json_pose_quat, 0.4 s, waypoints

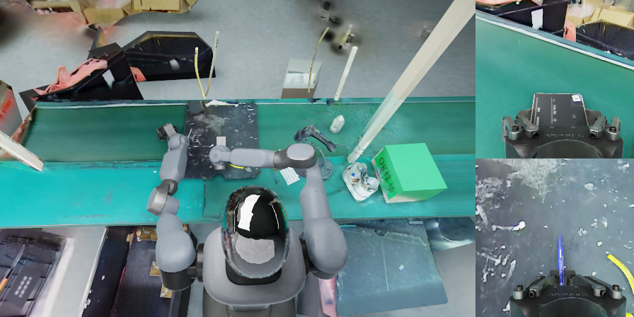R 590 92 28, 47 -1 -88, -3 -100 0, 9. L 806 444 10, 70 45 -56, 54 -84 0, 80. Camera -97 29 1230, 49 -1 -87, -5 -100 -2
{"right": {"position": [0.590, 0.092, 0.028], "rotation": [0.004, 0.970, -0.013, 0.242], "gripper": 0.009}, "left": {"position": [0.806, 0.444, 0.010], "rotation": [0.132, -0.846, -0.250, -0.452], "gripper": 0.080}}

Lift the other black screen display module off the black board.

{"right": {"position": [0.590, 0.093, 0.022], "rotation": [0.003, 0.971, -0.013, 0.241], "gripper": 0.040}, "left": {"position": [0.806, 0.444, 0.011], "rotation": [0.129, -0.847, -0.252, -0.451], "gripper": 0.065}}
